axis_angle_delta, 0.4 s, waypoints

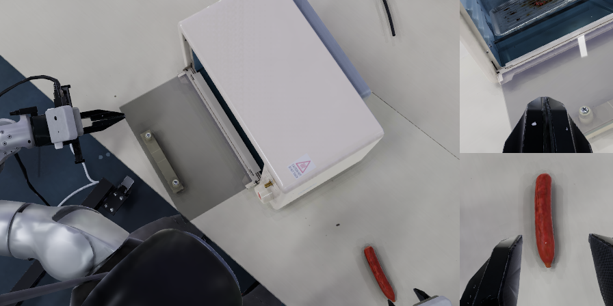R 249 -235 73, 35 67 -65, 91 -41 6, 40. L 150 285 97, 84 -49 -25, -54 -78 -32, 0. Camera 69 -39 919, 19 18 -97, 69 -73 0

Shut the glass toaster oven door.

right position: 0.0 0.0 0.0; gripper: 4.0
left position: -2.2 1.5 -2.5; rotation: -0.53 0.49 0.69 14.7
